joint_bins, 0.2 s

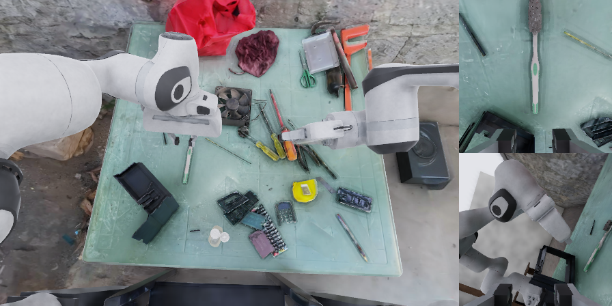R joints -39 32 49 -134 76 112 -39, 435 -159 212, -14 99 -4, 37 2 -93, 35. L joints -36 35 4 -102 -16 112 26, 459 96 115, -45 3 -89, -7 -100 0, 29. Camera 122 -39 860, 38 1 -92, 3 -100 0

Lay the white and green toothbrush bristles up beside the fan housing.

done
